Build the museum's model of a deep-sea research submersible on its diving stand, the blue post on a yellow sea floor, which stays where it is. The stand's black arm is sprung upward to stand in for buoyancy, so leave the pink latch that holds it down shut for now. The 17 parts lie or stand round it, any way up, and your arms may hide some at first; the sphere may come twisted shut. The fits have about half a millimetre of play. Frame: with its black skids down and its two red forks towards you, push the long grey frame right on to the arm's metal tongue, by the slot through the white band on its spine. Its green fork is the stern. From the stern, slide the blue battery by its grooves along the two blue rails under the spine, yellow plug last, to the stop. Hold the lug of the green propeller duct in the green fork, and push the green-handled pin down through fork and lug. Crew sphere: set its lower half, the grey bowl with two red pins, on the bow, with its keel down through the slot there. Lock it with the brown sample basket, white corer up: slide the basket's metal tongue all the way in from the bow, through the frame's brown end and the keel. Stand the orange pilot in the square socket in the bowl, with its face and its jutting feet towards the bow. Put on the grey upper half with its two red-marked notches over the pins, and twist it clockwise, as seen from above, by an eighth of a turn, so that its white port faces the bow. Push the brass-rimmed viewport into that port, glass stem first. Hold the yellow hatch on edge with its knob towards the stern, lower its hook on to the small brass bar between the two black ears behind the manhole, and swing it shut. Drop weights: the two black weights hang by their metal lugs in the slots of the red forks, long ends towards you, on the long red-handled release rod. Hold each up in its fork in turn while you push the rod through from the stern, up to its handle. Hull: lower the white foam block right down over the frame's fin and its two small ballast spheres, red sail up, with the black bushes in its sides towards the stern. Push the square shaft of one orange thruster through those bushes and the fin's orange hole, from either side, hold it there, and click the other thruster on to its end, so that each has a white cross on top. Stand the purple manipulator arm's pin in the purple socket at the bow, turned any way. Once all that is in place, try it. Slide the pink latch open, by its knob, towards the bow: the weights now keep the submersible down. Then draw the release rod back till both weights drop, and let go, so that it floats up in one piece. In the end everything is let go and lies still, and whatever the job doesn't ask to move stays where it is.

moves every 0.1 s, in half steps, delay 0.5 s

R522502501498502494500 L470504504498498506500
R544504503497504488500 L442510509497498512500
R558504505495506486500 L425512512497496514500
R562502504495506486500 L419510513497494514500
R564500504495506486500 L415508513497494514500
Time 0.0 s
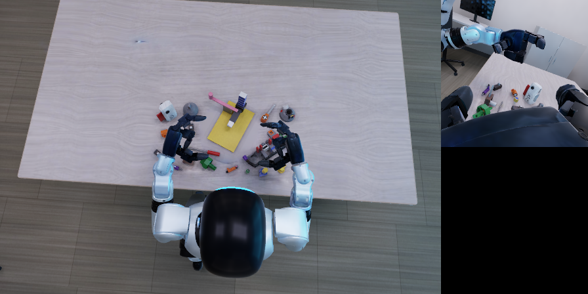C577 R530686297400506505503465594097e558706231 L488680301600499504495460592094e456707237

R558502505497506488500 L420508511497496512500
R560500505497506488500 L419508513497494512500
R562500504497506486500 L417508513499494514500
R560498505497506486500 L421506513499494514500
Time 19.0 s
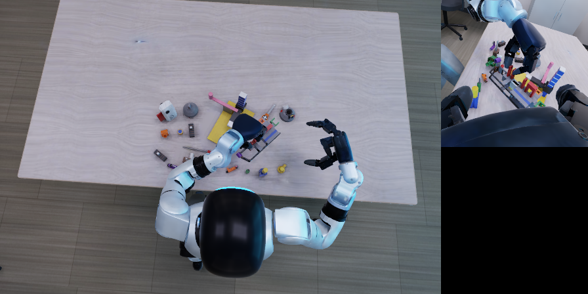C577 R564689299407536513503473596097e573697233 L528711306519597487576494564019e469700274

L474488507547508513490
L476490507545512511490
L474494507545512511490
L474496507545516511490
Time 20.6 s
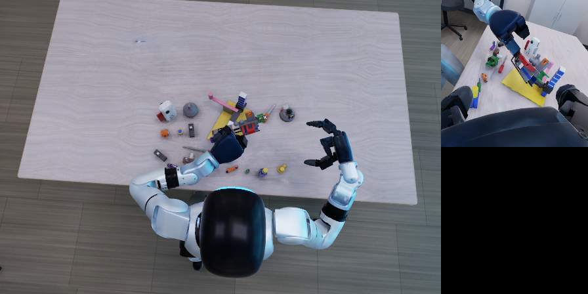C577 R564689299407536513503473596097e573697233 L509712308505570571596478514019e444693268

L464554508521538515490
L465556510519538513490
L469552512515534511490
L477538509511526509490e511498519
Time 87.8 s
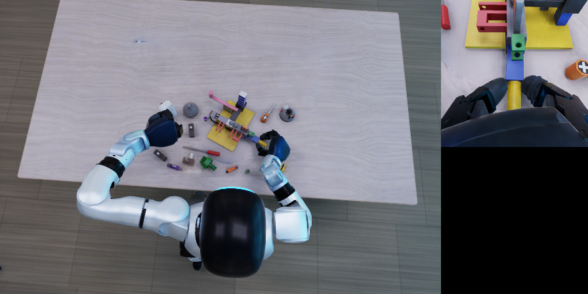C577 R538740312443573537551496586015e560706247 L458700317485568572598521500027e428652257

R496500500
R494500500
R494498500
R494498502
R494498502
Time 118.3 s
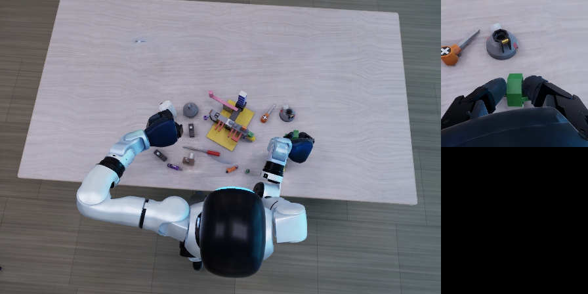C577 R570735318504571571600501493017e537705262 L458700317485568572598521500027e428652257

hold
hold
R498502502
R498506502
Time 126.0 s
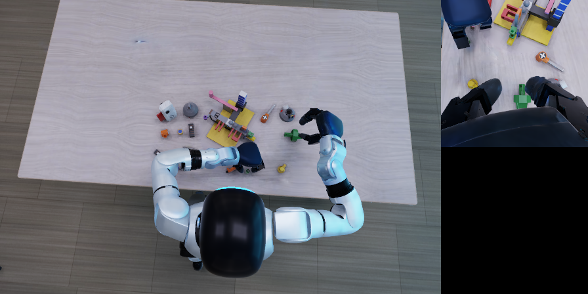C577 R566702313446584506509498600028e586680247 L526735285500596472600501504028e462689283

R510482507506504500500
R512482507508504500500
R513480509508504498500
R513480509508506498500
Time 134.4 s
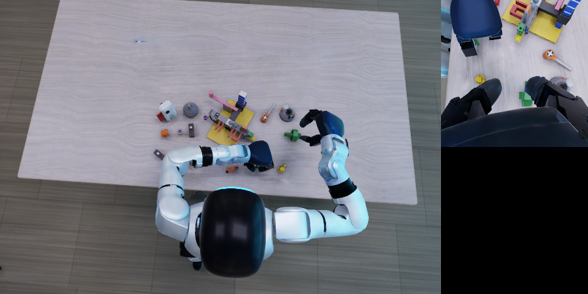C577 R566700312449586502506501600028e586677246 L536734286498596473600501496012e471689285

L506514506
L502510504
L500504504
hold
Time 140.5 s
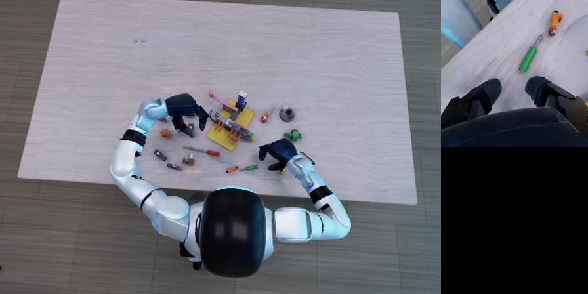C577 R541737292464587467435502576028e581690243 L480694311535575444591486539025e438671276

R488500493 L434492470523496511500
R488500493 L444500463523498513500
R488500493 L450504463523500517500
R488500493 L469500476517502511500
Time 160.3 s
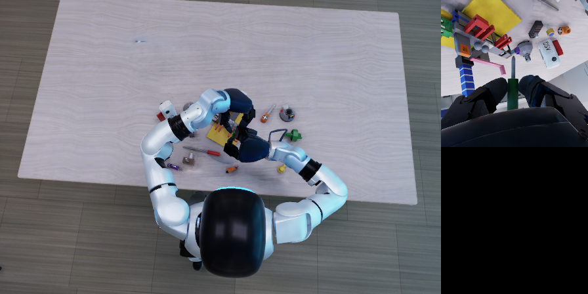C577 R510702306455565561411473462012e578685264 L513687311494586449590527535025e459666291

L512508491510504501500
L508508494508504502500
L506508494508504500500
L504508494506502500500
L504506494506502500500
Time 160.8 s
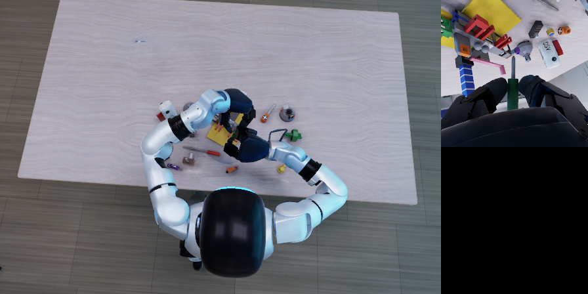C577 R510702306455565561411473462012e578685264 L514688310494586450590526535025e459667291

L504506494506502502500
L506502496506504502500
L506498500506502500500
L506496502506502500500
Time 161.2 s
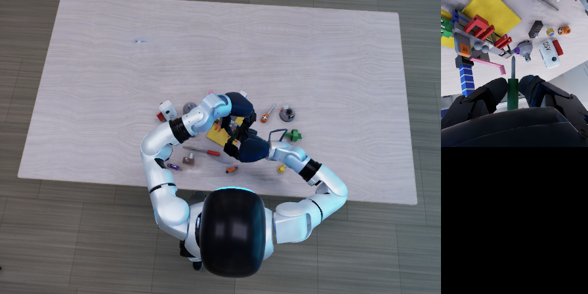C577 R510702306455565561411473462012e578685264 L514691309494587451590526535025e458668291

L506494502506502500500
L506494500506502500500
L506494500506502500500
L506494500506504500500
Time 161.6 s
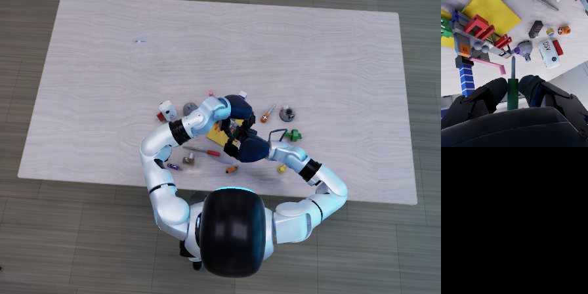C577 R510702306455565561411473462012e578685264 L514692308494587451590527535025e458669290

L506494502506504500500
L504494502506504500500
L504494502506502500500
L506494502506502500500
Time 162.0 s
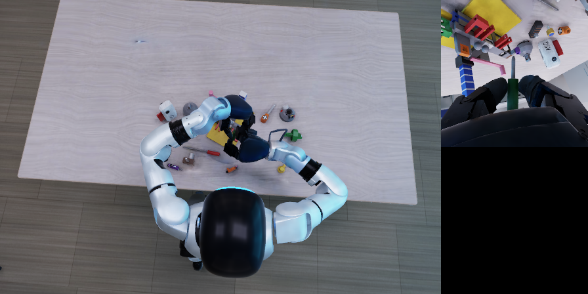C577 R510702306455565561411473462012e578685264 L514692308494587450590527536025e458669290

L506494502506502500500
L506494500506502500500
L506494502506502500500
L506494500506504500500
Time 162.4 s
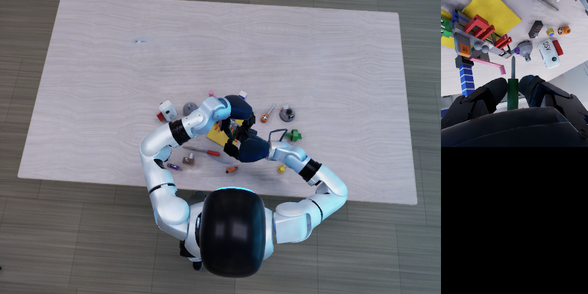C577 R510702306455565561411473462012e578685264 L514692308494587451590527535025e458669290

L506494502506504500500
L506494502506504500500
L506494502506502500500
L506494500506502500500
L506494500506502500500
L506494500506504500500
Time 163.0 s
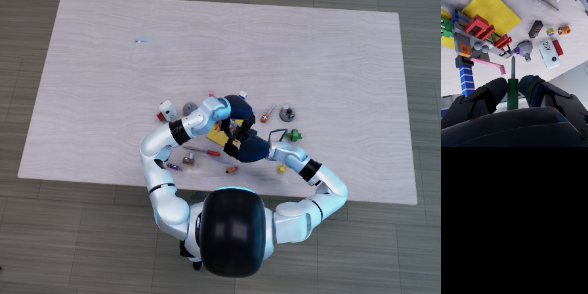C577 R510702306455565561411473462012e578685264 L514692308494587451590527535025e457669290

L506494502506504500500
L506494502506502500500
L506494502506502500500
L506494502506502500500
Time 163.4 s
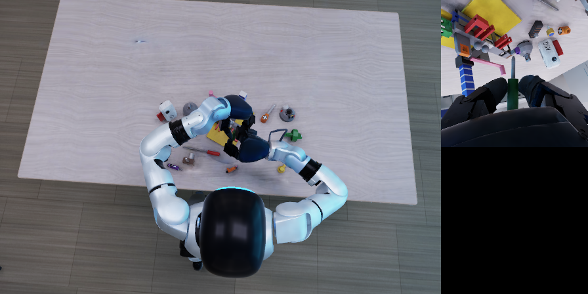C577 R510702306455565561411473462012e578685264 L514692308494587450590527535025e457669290

L506494502506504500500
L506494502506504500500
L508492502508504500500
L508492502508504500500
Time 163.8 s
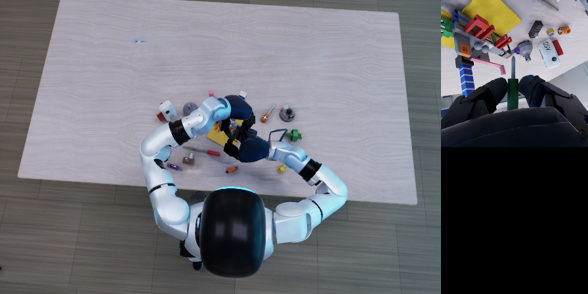C577 R510702306455565561411473462012e578685264 L514692308494587450590527535025e457669290

L508492502508504500473
L508492500508504500473
L508492500508504500482
L506492500508504500500
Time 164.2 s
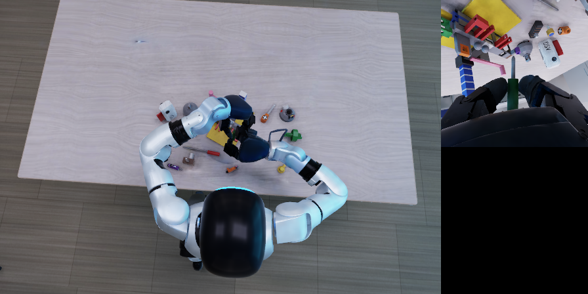C577 R510702306455565561411473462012e578685264 L514692308494587451590527535025e457669290

L508492500506504500500
L510492499508504500500
L510492499506504500500
L510492499506504500500
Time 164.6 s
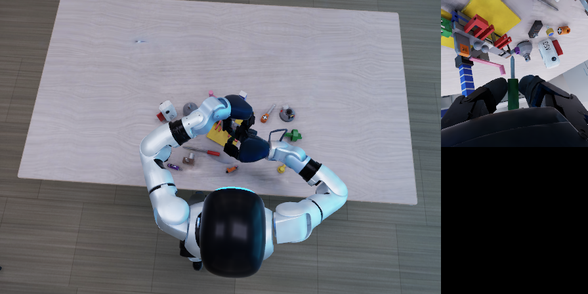C577 R510701306454565561411473462012e578685264 L514692308494587451590526535004e458669290

L510490499508504500500
L510490499508504500500
L510490499508504500500
L510490499508504498500
L510490499508504498500
L510490499506504498500
L510492499506504498500
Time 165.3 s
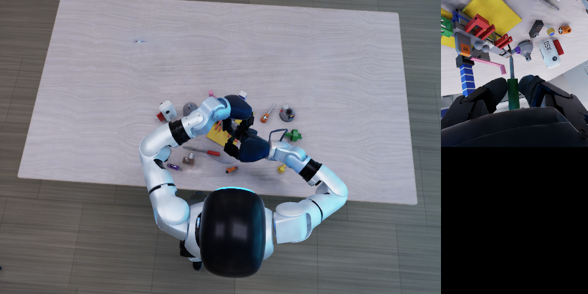C577 R510702307455565561411474463012e578685263 L513692308493587451589527536000e457669290

L510492499506504498500
L510492499506504498500
L510492499506504498500
L510492499504504498500
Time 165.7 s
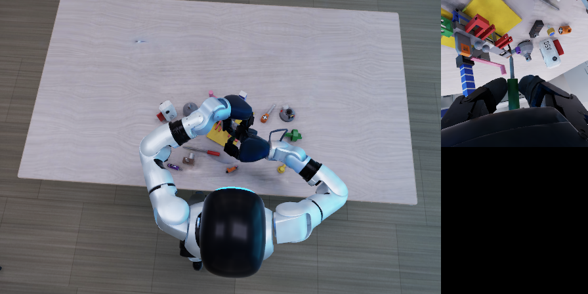C577 R510702307455565561411474463012e578685263 L513692308493587452589527536000e457669290

L508492500504504498500
L506492500
L506494500
L506494500502502498530
L506494500502502498530
L506484504502502498526
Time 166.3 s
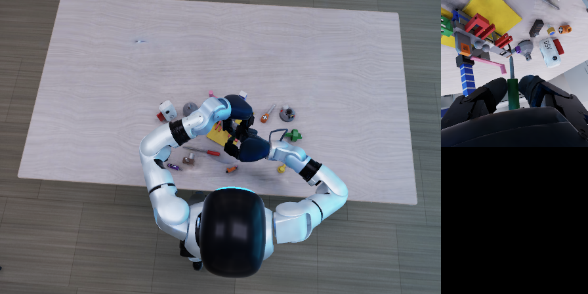C577 R510701307455564562411473463012e578685264 L514692308493588453589527536000e458669290

L503478510500500498516
L501474514500500500511
L501472514498500500508
L501472512498500498506
L499474510496498500505
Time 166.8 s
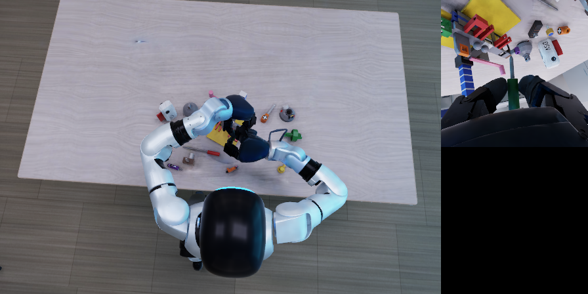C577 R510702306454565561411473462012e578685264 L515691308493589454590525535017e458668291

L496484506496498500505
L498492504496498500505
L496500500498500500505
L496500500498500500505
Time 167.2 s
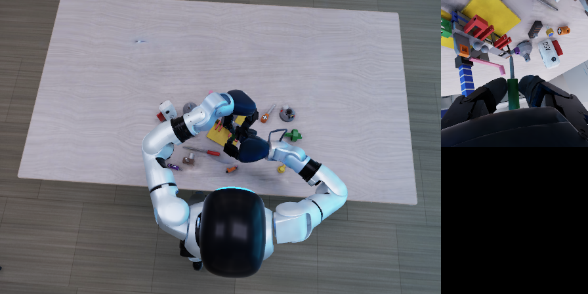C577 R510702306454565561411473462012e578685264 L516686310493589456591525535023e460666291

hold
hold
hold
hold
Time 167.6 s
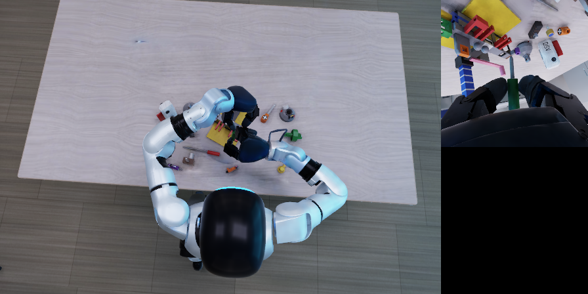C577 R510702306455565561411473462012e578685264 L516684311493589455590525535024e461665292

hold
hold
hold
hold
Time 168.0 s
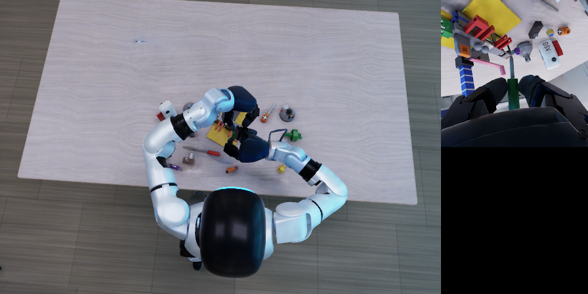C577 R510702306455565561411473462012e578685264 L515684311493589455591524534024e461665292

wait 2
L478486509494500494500
L457470517489500489500
L437464520487500485500
L431466514487502483500
L438470510489502485500
L436480502493502486500
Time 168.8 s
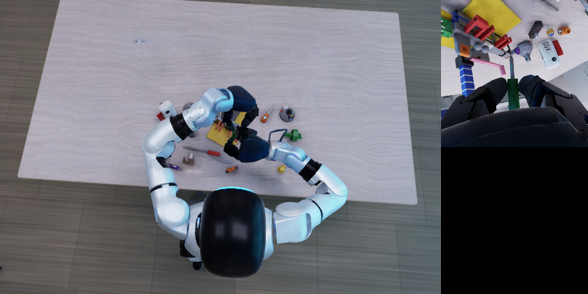C577 R510702306455565561411473462012e578685264 L514684311493588454591525534024e459665291

L430488496495500488500
L431492492497500490500
R496498504500496506491 L435498486500502492500
R492498506503490514491 L433504482502502494500
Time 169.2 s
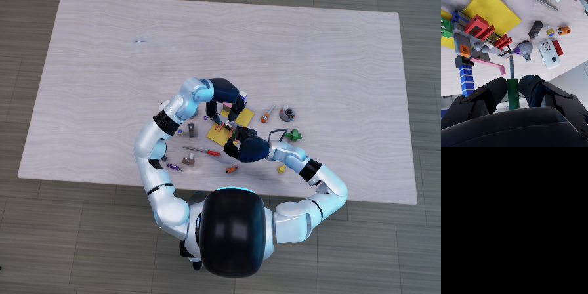C577 R510702306455565561411473462012e578685264 L502678315502584447592520534024e453664289

R490498509503488516491 L435506482502502496500
R492500504503492510491 L439508477506502498500
R496502500 L436514474506502500500
L438516474506502502500
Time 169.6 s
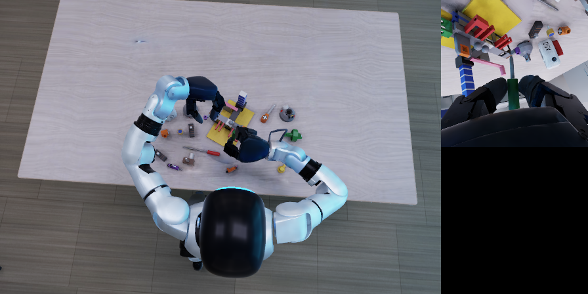C577 R510701306454565561412473462012e578685264 L489678315507583444592516536024e445665284

L444518473508504504500
L444524469510504505500
L446524469508504506500
L452528467510506505500
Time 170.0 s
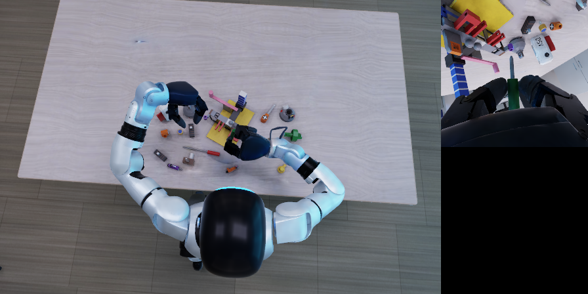C577 R509701308447560560415467458012e577686265 L476681311508583445591516538024e438666278

L456530466508506508500
L456530466508506508500e482498459
L475518479508506504500e491502477
L481516483506504504500
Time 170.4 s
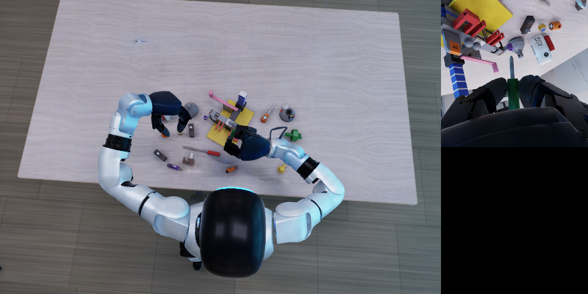C577 R509701307447560560416467457012e577686265 L465685306504585448590519538024e432665270

L481514485506502506500
L479518483504502508500
L483516485504502506500
L487514487
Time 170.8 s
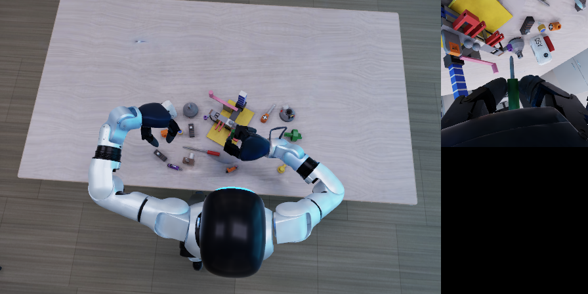C577 R509701307446560559416467457012e576686265 L457691300500587450591521536024e429664263

L487512489502502504500
L489510491
L487510491
L487510491500500504500
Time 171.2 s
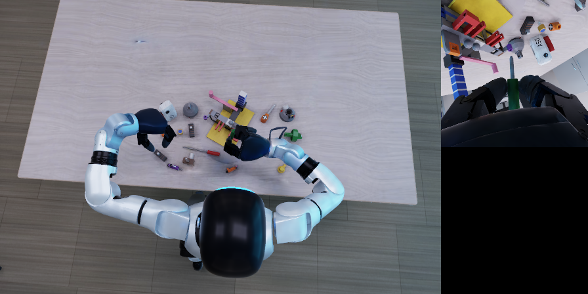C577 R509701307446560559416467457012e576686265 L454694298497588453590523536024e428664260

L490508493
L494504494
L496502496
L498502498
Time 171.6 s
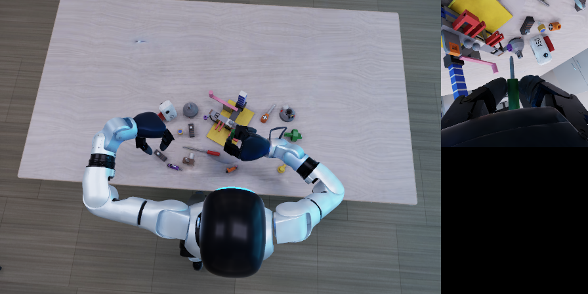C577 R509701307446560559416467457012e576686265 L452696296495589454590524535024e427663258

hold
hold
hold
hold
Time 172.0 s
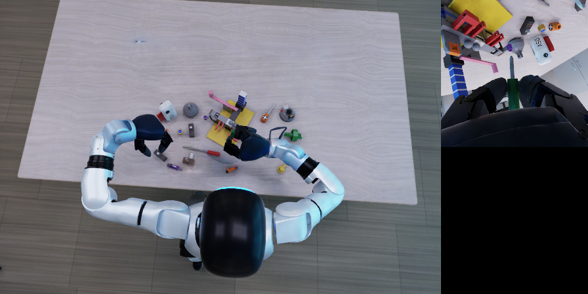C577 R509701307446560559416467457012e576686265 L451696295494589454590525536024e427662258

hold
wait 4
L527496508
L555490517
L551492513
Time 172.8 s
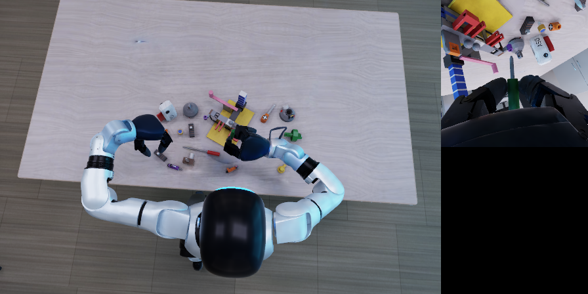C577 R509701307446560559416467457012e576686265 L451696295494589454590525536024e427662258

L553494511494500500500
L561492517494500500500
L577488522494500500500
L575490520494498502500
L575490520494498502500
L575490522494498502500
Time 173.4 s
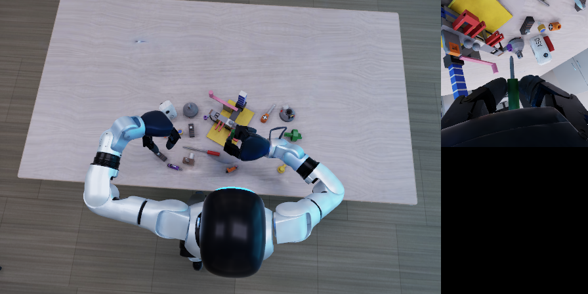C577 R509701307446560559416467457012e576686265 L459695298494589454590525536024e428664261

L575490522494498502500
L575490522494498504500
L573490522496498504500
L575490524
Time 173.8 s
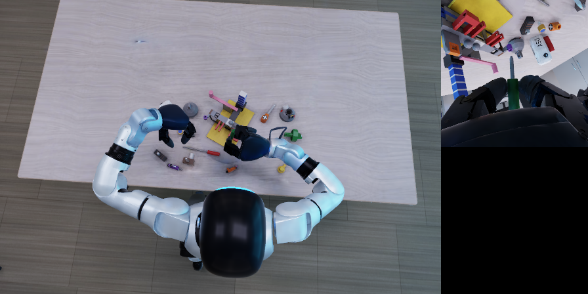C577 R509701307446560559416467457012e576686265 L473692302495588452590525536024e432668269

L574490526496496502500
L574488526
L569488524
L559488523498498504500
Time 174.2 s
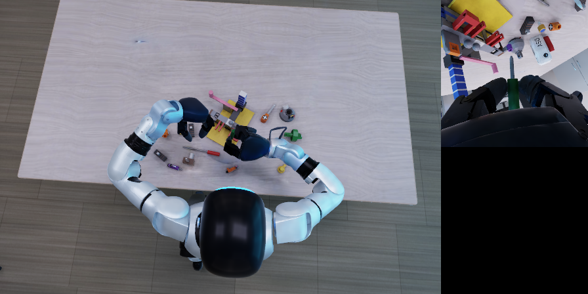C577 R509701307446560559416467457012e576686265 L487689306495586450590526535024e440670278

L551490519
L541492514
L535492512
L525492509
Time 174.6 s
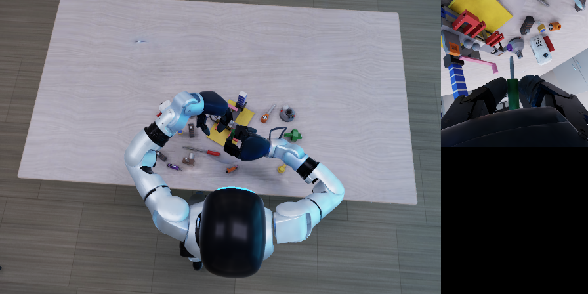C577 R509701307446560559416467457012e576686265 L500688310495585448590527536024e449670286

L522496503
L520500499502500502500
L524500499
L522500499
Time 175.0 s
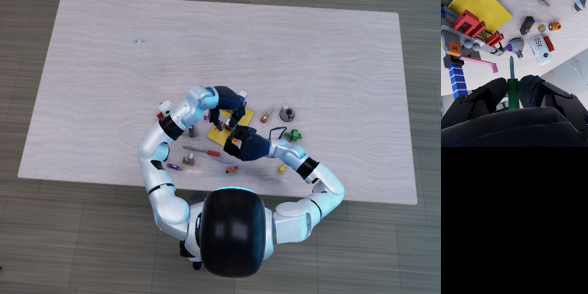C577 R509701307446560559416467457012e576686265 L507687313495584446589529536024e456669290

L522502499
L522502499
L518498497
L512496499
